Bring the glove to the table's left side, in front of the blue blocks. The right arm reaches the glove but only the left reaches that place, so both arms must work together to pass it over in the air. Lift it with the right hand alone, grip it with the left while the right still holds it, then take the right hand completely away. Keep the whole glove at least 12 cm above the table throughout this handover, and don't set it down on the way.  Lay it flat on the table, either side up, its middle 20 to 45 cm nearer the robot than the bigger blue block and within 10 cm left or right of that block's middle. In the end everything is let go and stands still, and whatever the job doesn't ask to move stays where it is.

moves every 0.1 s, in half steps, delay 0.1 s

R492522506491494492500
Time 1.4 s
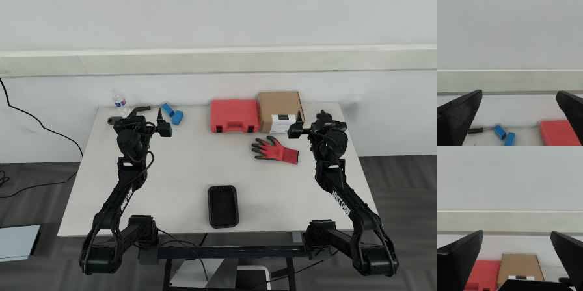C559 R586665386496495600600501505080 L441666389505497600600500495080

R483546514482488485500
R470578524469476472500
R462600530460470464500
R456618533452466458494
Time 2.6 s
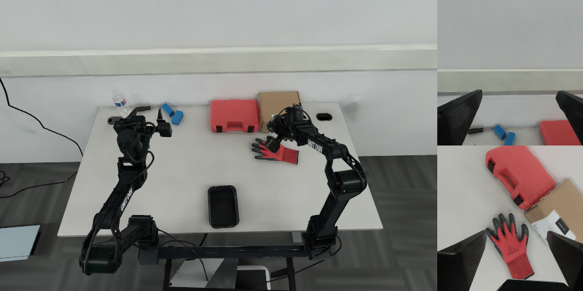C559 R564728403476585548556472578069 L441666389505497600600500495080

R462620530450464457500
R465620527459470462500
R472620526464476468500
R485604521481486482500
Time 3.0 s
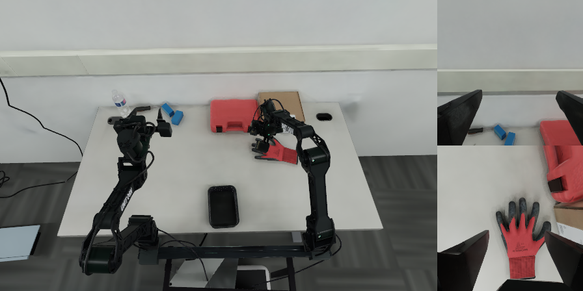C559 R557752409493598517531486594065 L441666389505497600600500495080

R492584514494496494500
R497548509
R499516501
hold
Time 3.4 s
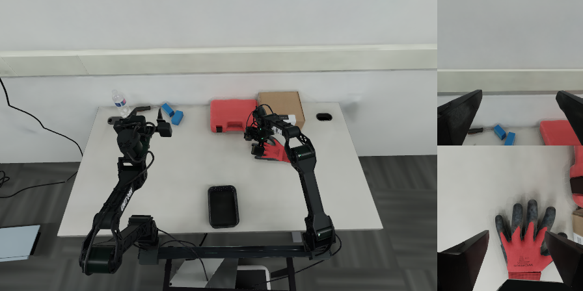C559 R556763410496599514528488595065 L441666389505497600600500495080

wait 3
R503520508500500503500
R506538517500498506500
R509562528501498510500
R509574534503500511500
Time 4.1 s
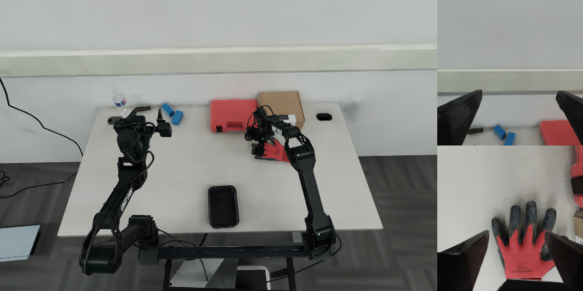C559 R557770413492599514529489595065 L441666389505497600600500495080

R503572531503500508500
R499568524503500506500
R496550516
R497536509
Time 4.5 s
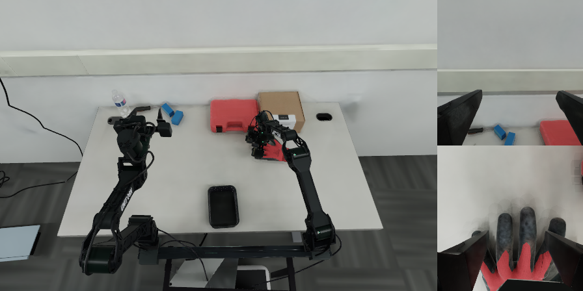C559 R558784418487598516530489595065 L441666389505497600600500495080

R496526504
R496524504
R497516503499498499476
R500506503500500500476
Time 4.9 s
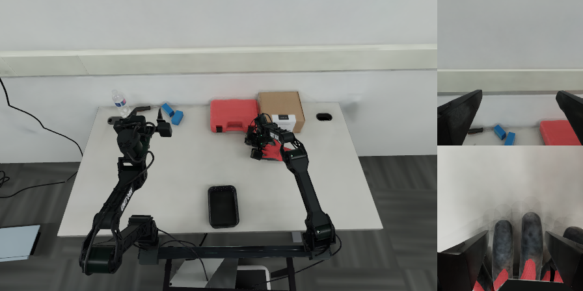C559 R557788419487598516529489595056 L441666389505497600600500495080

R500502500500500500469
R501504499500500500482
R500500500500500500464
R499502499500500500472
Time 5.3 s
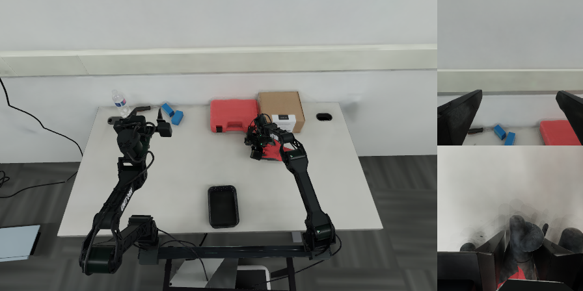C559 R557788419487598516529489595019 L441666389505497600600500495080

R500500500500500500481
R500500500500500500481
R500500500500500500482
hold
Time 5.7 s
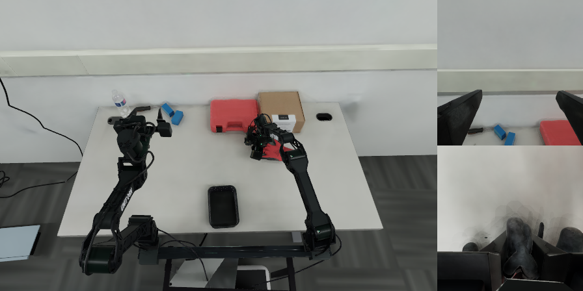C559 R557788419487598516529489595019 L441666389505497600600500495080

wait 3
R501486499503502506490 L511508497499504501500
R503474494504504510490 L521518496499508501500
R508452489509506517490 L537530491496512501500
R510436487511508523490 L545536491494516503500
R510416482516510532490 L558546487493520504500
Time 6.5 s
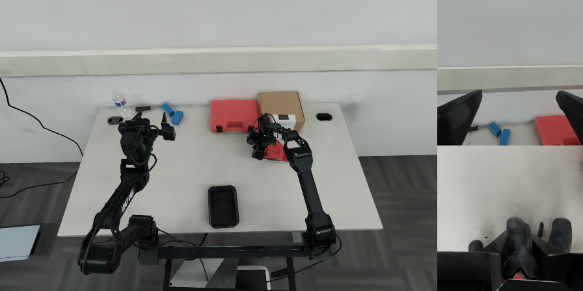C559 R558780417478595521534487593019 L448671388513499599599501487080

R510402479520512537490 L562552485493522504500
R505380472523516542490 L571556485492524503500
R503366469524518546490 L571558485492526503500
R488362466524518549490 L571556483493526504500
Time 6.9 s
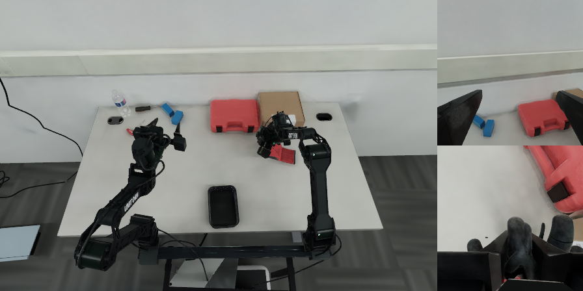C559 R559757412456581538548486586019 L461682385530505595595502470080

R477364466524516546490 L569556484492524506500
R462368465523514542490 L569556484492524506500
R452370466522514541490 L569558484490524504500
R433376468519512538490 L569558484492524503500
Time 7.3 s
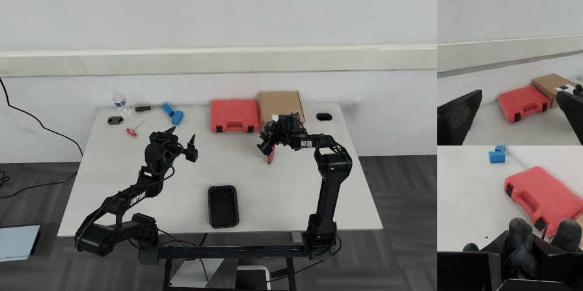C559 R553731406440557556562489578019 L475693381545512588589503454080

R425380468517512534490 L571556483493526504500
R412386467517510531490 L571556483493526504500
R409392467516512530490 L571558483490526504500
R415404472511510525490 L569558484492524503500
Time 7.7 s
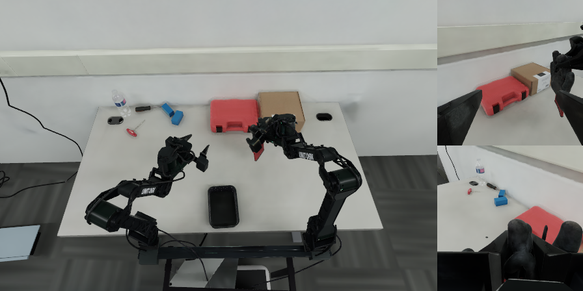C559 R535708399434536566569495572019 L490705378560518578579502439080

R425416476511508523490 L569554484493524504500
R438432481510506518490 L562548485493522504500
R448444482507506516490 L556544485494520503500
R462458488504506510490 L544536490496516501500
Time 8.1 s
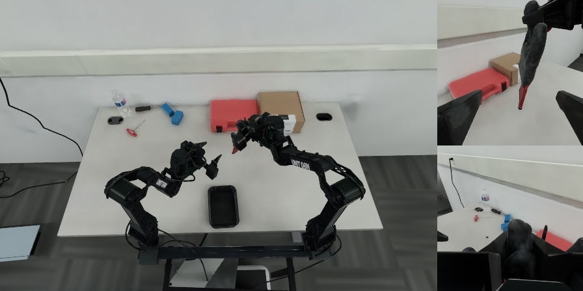C559 R522694395433523571573500569019 L502715374571523567569500427080

R472466492504504507490 L535528493496512501500
R486482497 L520514497499506501500
R496494499 L507504499
hold
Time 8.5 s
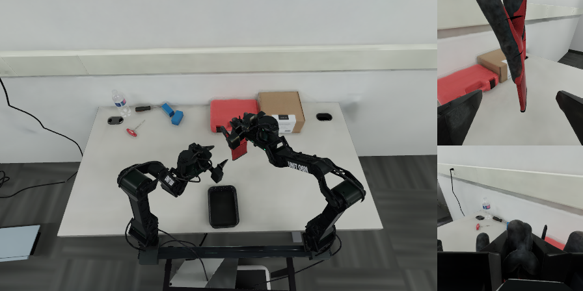C559 R518690394434520572574501567019 L507719373574525563565500424080

hold
hold
hold
hold
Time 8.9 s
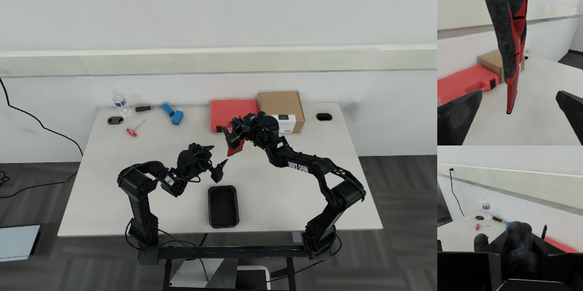C559 R518690394434520572574501567019 L507719373574525563565500424080

hold
hold
hold
L516506513
